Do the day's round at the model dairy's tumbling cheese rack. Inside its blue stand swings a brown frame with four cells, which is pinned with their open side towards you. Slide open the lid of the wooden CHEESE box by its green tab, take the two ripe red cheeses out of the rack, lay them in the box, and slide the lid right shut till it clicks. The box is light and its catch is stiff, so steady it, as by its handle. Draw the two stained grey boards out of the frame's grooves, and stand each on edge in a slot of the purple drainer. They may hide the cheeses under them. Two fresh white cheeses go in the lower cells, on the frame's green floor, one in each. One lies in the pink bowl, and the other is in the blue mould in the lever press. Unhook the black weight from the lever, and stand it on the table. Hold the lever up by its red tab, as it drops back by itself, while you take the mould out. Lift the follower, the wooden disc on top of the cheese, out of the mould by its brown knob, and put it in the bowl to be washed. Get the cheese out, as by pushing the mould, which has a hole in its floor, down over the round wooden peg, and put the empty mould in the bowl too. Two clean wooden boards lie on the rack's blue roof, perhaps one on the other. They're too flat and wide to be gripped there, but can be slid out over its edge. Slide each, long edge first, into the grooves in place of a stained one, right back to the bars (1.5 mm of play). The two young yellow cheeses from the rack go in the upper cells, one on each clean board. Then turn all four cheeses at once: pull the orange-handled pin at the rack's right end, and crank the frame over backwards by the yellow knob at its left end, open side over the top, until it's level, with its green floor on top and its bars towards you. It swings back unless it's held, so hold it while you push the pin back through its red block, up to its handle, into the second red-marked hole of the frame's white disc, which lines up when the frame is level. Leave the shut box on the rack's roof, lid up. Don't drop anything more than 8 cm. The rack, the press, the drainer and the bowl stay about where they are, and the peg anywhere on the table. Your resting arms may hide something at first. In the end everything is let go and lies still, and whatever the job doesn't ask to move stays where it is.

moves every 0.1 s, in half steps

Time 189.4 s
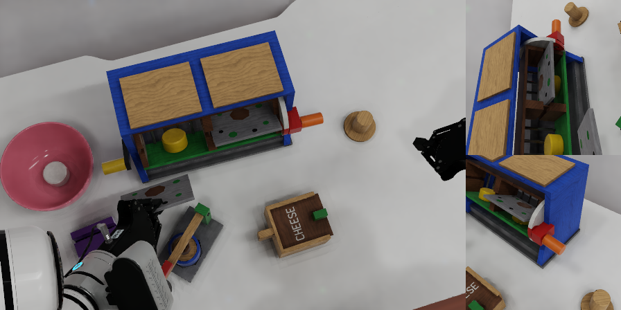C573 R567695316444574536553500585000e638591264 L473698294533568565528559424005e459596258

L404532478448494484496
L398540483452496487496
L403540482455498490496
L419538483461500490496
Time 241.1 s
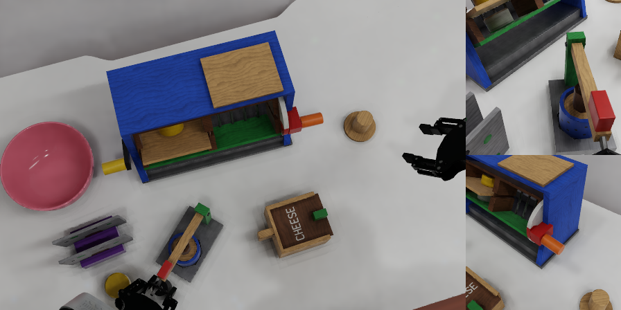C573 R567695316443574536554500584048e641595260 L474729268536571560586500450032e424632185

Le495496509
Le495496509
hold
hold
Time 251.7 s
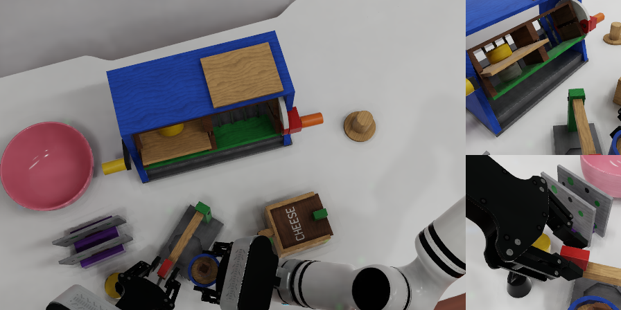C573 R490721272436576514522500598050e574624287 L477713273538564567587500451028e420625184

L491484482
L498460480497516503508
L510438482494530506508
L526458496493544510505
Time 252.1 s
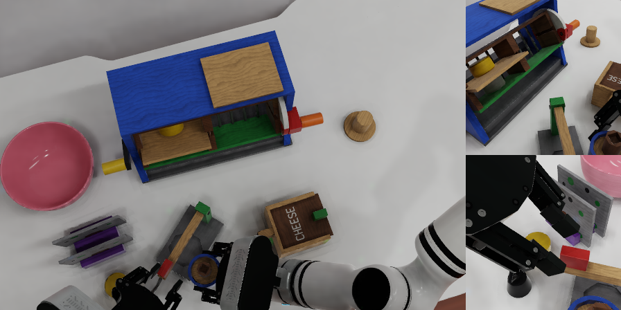C573 R490721272436576514522500598050e574624287 L479706269546567558579500438035e415614190

L539490504492550512500
L537504509493544510500
L532506510495536509500
L523506507496524505500
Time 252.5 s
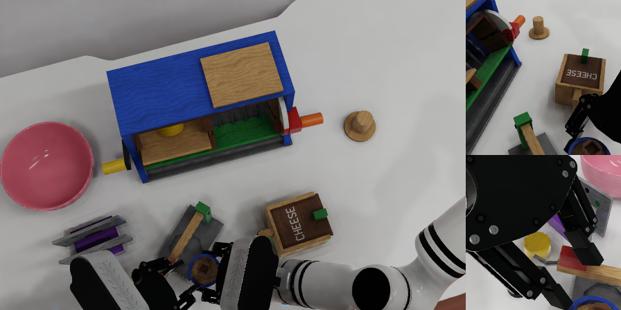C573 R490721272436576514522500598050e574624287 L485706269555573541560501420036e414607208

L519502506497516503500
L508502502497508501500
L505500504
L501500503
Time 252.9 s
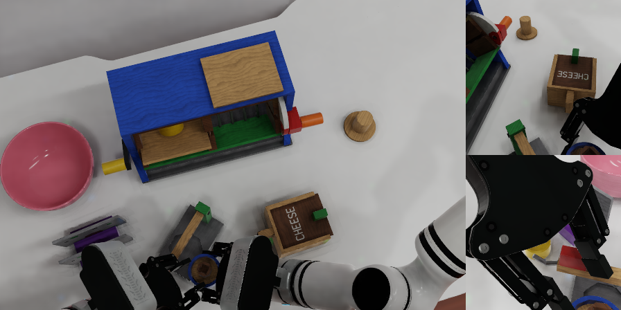C573 R490721272436576514522500598050e574624287 L487707270556574536553500415036e415606213

hold
hold
L507508504
L514518509
L519526512
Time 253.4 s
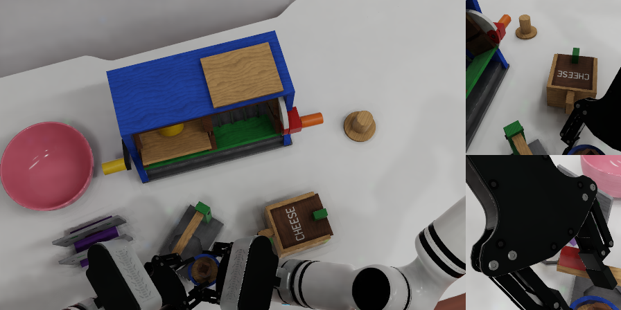C573 R490721272436576514522500598050e574624287 L489709271557574536554500416036e416608215

L521530515
L517522512
L512514508
L505506506502500501474
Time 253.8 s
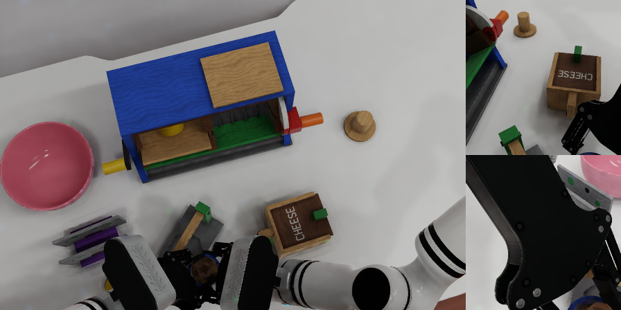C573 R490721272436576514522500598050e574624287 L492713273557574536554500416031e417612218

L501502503502500501474
L499502502500500500483
L500500500500500500490
L500500500500500500490
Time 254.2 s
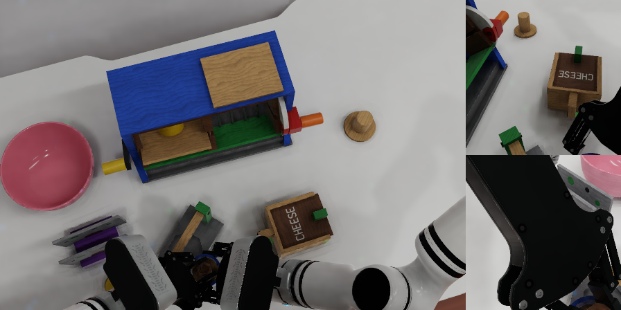C573 R490721272436576514522500598050e574624287 L492713273557574536553500416021e418613218

L499500502500500500490
L498502499
hold
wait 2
L500486500
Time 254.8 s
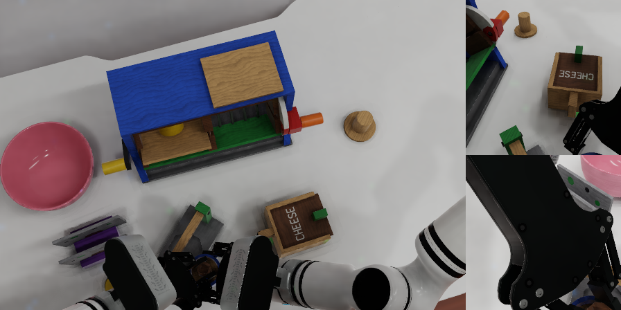C573 R490721272436576514522500598050e574624287 L492713273557574536554500416021e417612217

L500472500
L494458498
L487454494
L456458507502484501490
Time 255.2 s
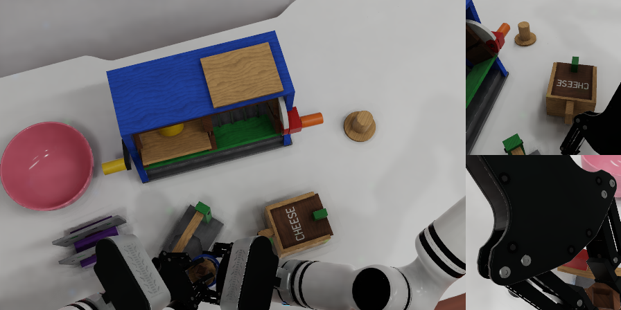C573 R490721272436576514521500598050e574624287 L490705272557574537555500416021e415606215

L429462520504470499490
L401476534507454498490
L390488543509444497490
L385494546509440497490
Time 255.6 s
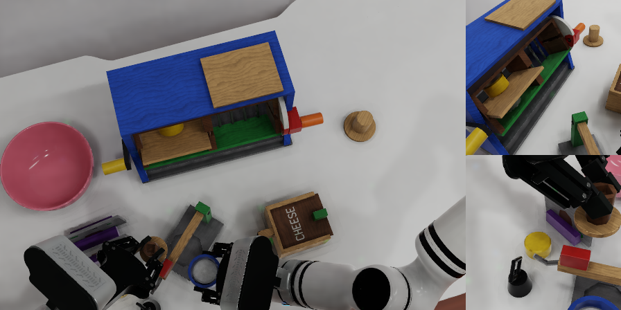C573 R490721272436576514521500598050e574624287 L470700280542570558579504439021e413605202

L387496546509442497490
L392502556509442497490
L398508564510440495490
L410514574510442495490
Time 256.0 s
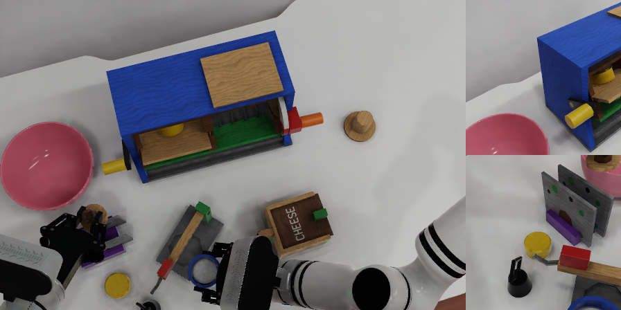C573 R490721272436576514521500598050e574624287 L448701293514564575597505478021e414612197

L415522578510442495490e519552548
L426522582510446495490
L433520580509452497490
L445522569508460496490
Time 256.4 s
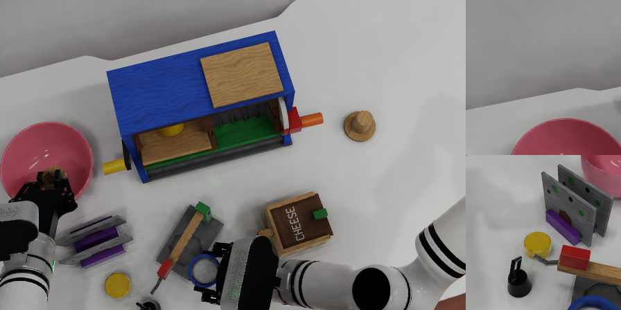C573 R490721272436576514522500598050e574624287 L431706308486559579599502516021e419623207

L454522559508466496490
L474530542505478497490
L489536530503488499490
L498546520
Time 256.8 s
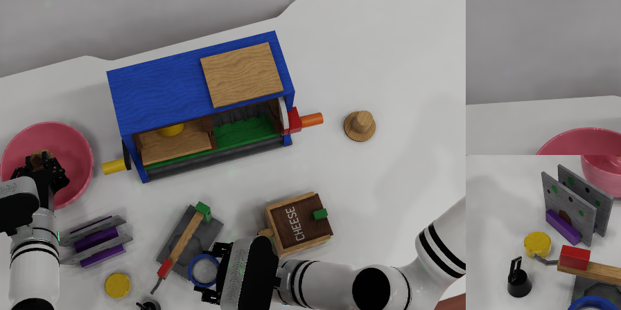C573 R490721272436576514522500598050e574624287 L424713316475557578595501530021e426632214

L500550519
L503554518
L502556515
L502548513
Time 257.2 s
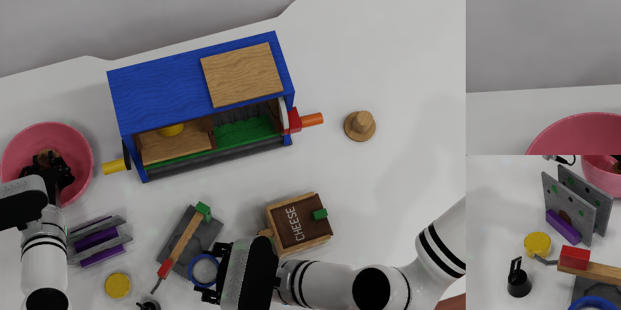C573 R490721272436576514522500598050e574624287 L423723319475557578595500531021e433639216

L505536510
L507522504501502498514
L514518496497502497512
L514518490495502496508e499498504
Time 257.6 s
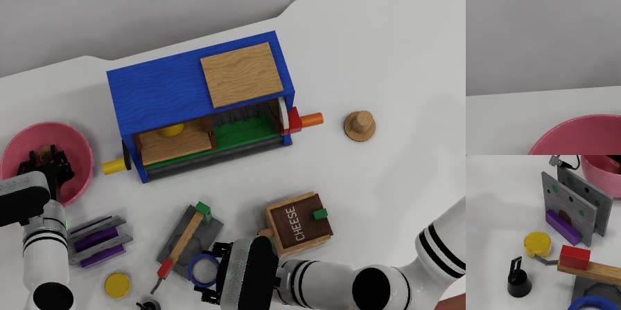C573 R490721272436576514522500598050e574624287 L422725322474555579595501531031e437642218

L512516489
L513516492
L511516491
L511514491
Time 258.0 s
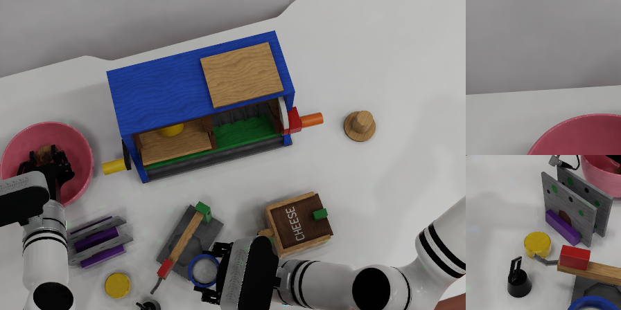C573 R490721272436576514522500598050e575624288 L422725322474556579595501531031e437641218

L511514491
L511514491
L511514491
L511514491
L511514491
L511514491
L511514491
R514492515500506500490 L517500480
R528486530499510497490 L522488469495502496500
R556474555497518497490 L519464453495508496500
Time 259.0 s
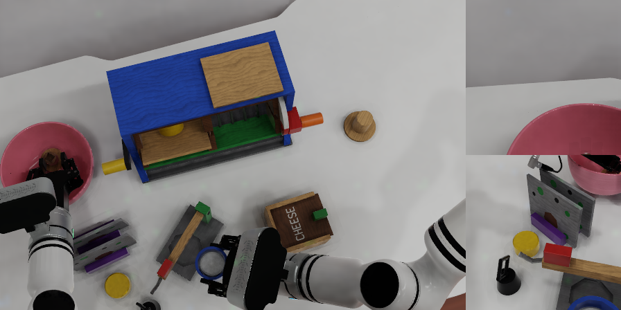C573 R494718276437576517526501596050e578621289 L427724317478558578596500527031e432638215

R573464573497524497490 L514446442492514498500
R589466589497532495490 L516442417488528498500
R593468590497536495490 L520440404485542500500
R599478586496540492490 L516442394484546503500
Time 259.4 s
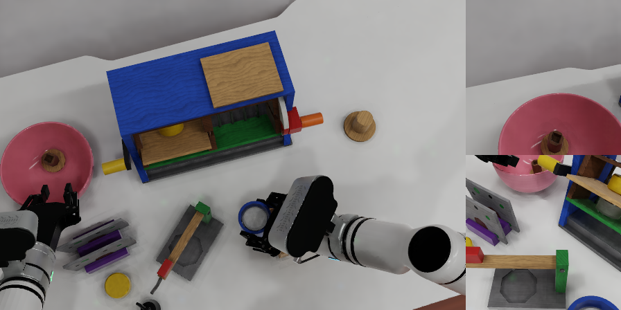C573 R511712293445579528548502588050e590612292 L434712301498565576600499503031e418621204

R602486582496546492490e543458503 L520440397484548503500
R603492579494550492490 L519446405485544502500
R604496575494550492490 L516448415487538502500
R603498579496552492490 L516460430489532503500
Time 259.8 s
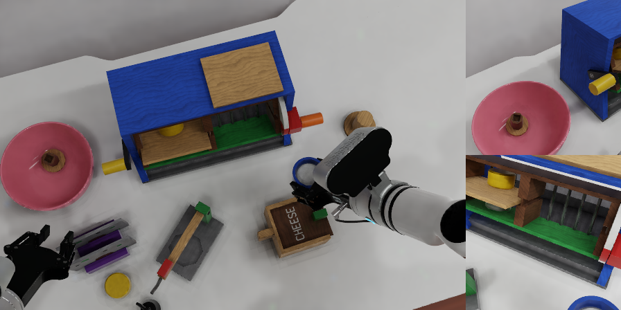C573 R532710310462583542576502565050e598605292 L439701282520572566596499472031e412603192

R604502577494552492490 L512468443491526501500
R593506584494544492490 L508478461494516500500
R584508592496538492490 L505486472496510501500
R560512588499526497490 L504492489500506500500
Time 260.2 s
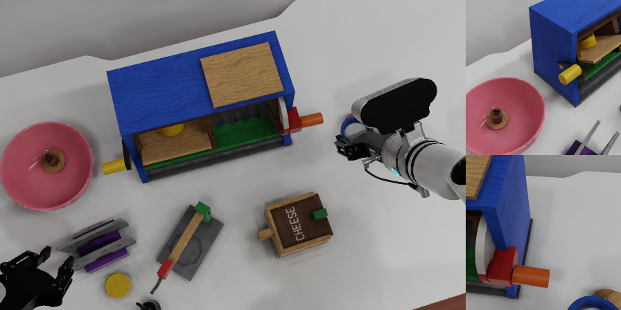C573 R551712328481585548592499539050e600600292 L441697275527575561592498462031e412597187

R542516580498516499490 L499498496
R528522559498510499490e482498505
R516522543498508499490
R500522515
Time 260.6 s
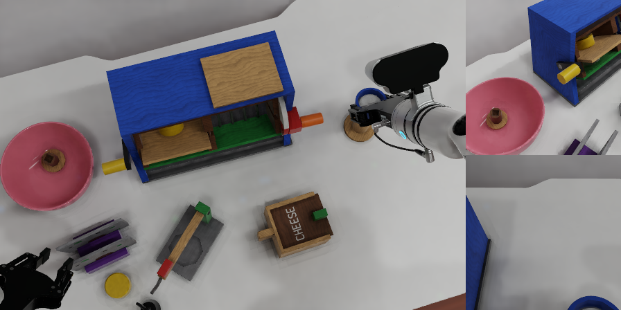C573 R557716340485586549595498532050e598600293 L441697275527574561592498461031e412598186

R496518501
R498512493
R497506495
hold
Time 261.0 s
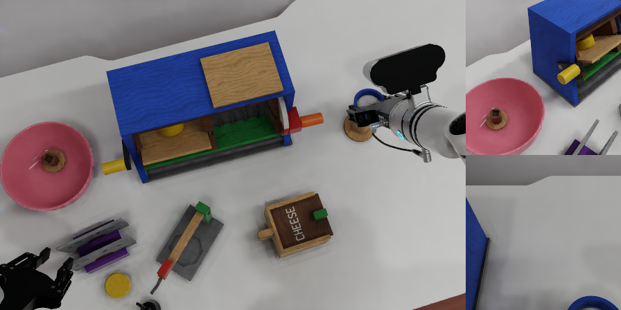C573 R556718340485586548595498532050e598602293 L441697275527574561592498461031e412598186

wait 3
R499506497501502503490
R499512496
R502514494499502502490
R501508496
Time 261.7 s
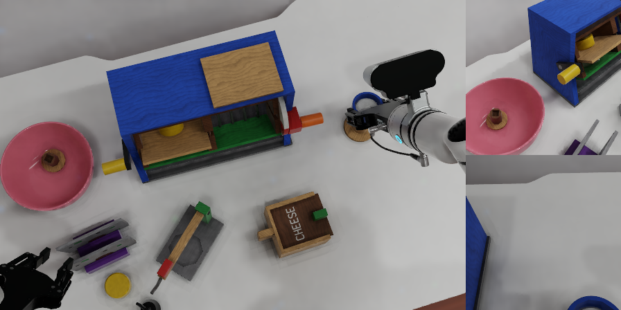C573 R556720339484586549595500531050e599604292 L441697275527574561592498461031e412598186

R501506498
R502506494
R500504492
R500502492
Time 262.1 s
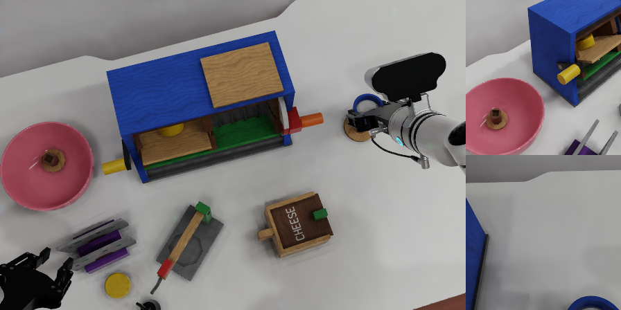C573 R557720338484586549595500531050e599605292 L441697275527574561592498461031e412598186

R500504492
R502506494
R500508492
R499512496
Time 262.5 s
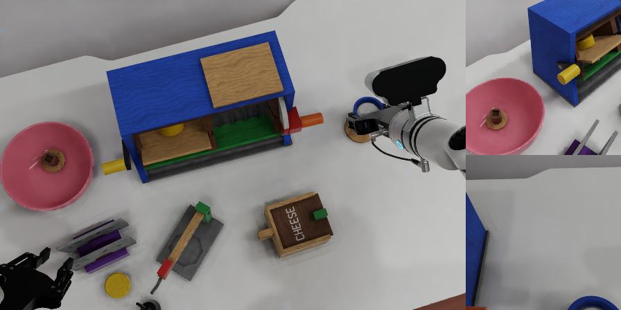C573 R557721338484586549595500531050e600606292 L441697275527574561592498461031e412598186

R499516497
R499512497
R499506496
hold
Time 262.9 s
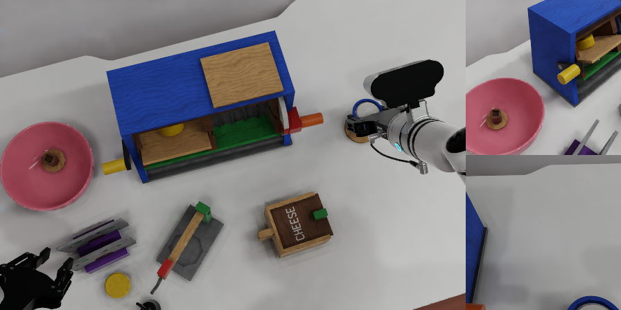C573 R557723337484586549595500531050e600608291 L441697275527574561592498461031e412598186

hold
hold
R499506497506500502490
R499510496511500504490
R503518490513500504490
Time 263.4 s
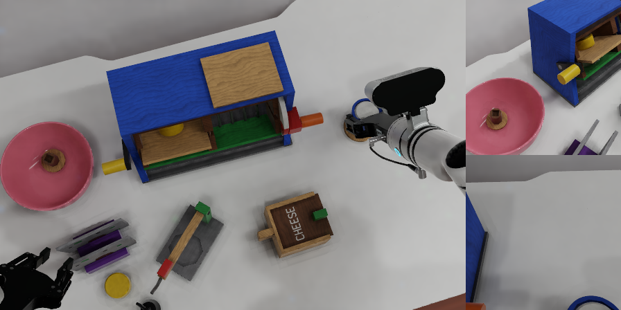C573 R557724338483583553595500531050e602612290 L441697275527574561592498461031e412598186

R503518490515500505490
R503522490511500504490
R502524492510500503490
R501520498
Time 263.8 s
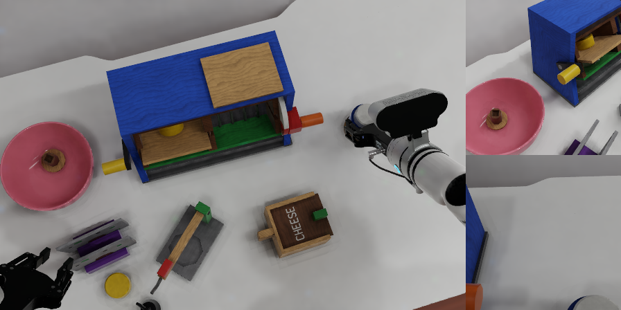C573 R557727337480577561595500530050e606622285 L441697275527574561592498461031e412598186

R501520496
R500510500500500500514
R500504500500500500512
R500500500500500500509
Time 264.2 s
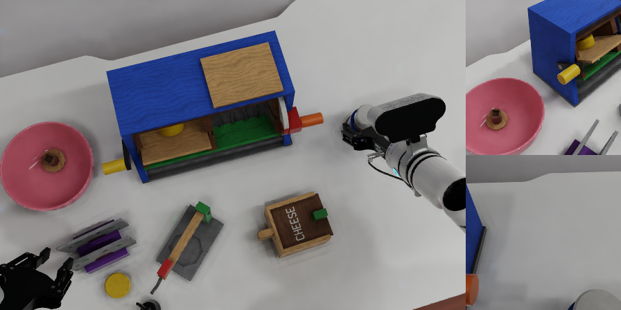C573 R557730337481576561595500530060e606624284 L441697275527574561592498461031e412598186

hold
hold
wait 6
R499482502510500503500
R499464504519500506500
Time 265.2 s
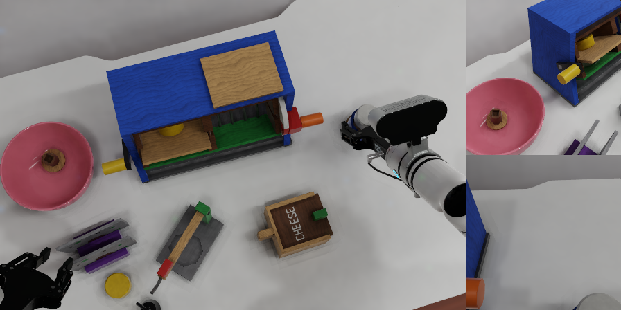C573 R556727337479573565595500530060e607625283 L441697275527574561592498461031e412598186

R504466501519500506500
R506474502515500505500
R504486501508500500466
R502496501503500499466
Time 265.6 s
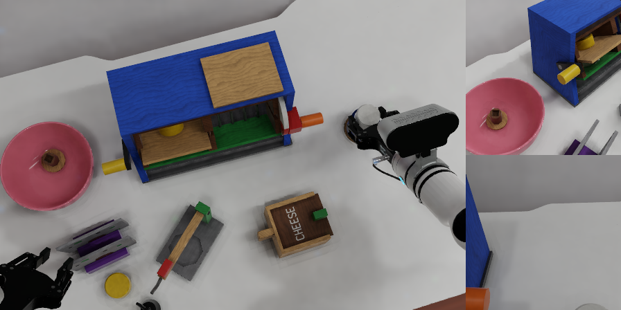C573 R557723337477567571595500530044e610627280 L441697275527574561592498461031e412598186

R499500502500500500478
R499500502500500500488
R500500500500500500488
R500500500500500500488
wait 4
R500490500
R500480500
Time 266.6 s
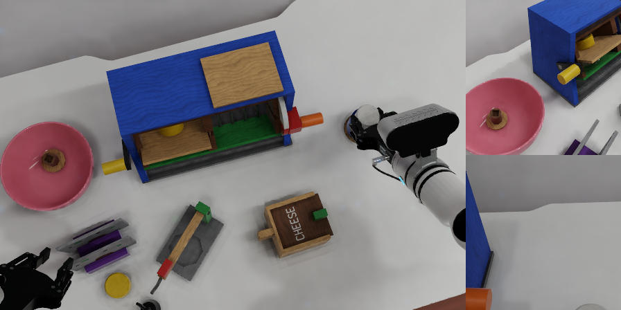C573 R557722337477567571595500530040e610626281 L441697275527574561592498461031e412598186

R481458479496500499490
R463440457490502497490
R434438435484502497490
R422442427483502495490
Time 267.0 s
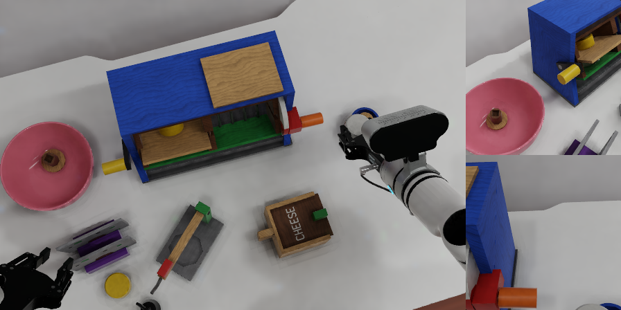C573 R550713329480572566596500529040e607620285 L441697275527574561592498461031e412598186

R396462432479502493490
R379482443477500495490
R370496466477500495490
R373504483477502493490
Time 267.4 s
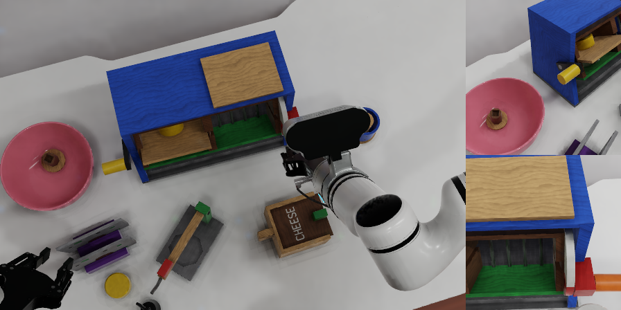C573 R525708318486584552596499527040e583617291 L441697275527574561592498461031e412598186

R387504500480502496490
R405508510482500497490
R439516527488500498490
R457522530494500500490
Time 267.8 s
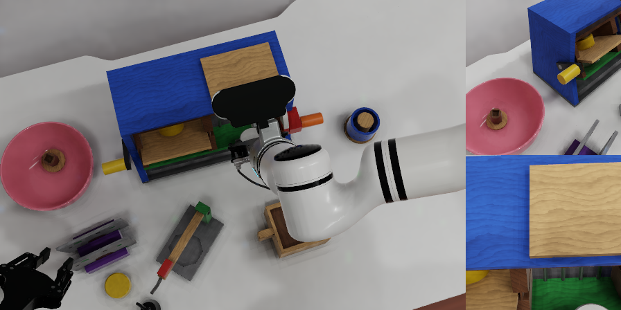C573 R508710322488589543596500527040e567615289 L441697275527574561592498461031e412598186

R480524531
R483524528
R489524530
R489524528
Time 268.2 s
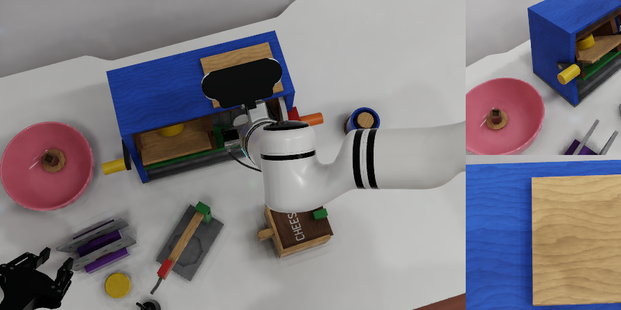C573 R506715330489590543596499527040e563618287 L441697275527574561592498461031e412598186

R490518520
R492514512
R494508506499500502514
R496502499499500502508
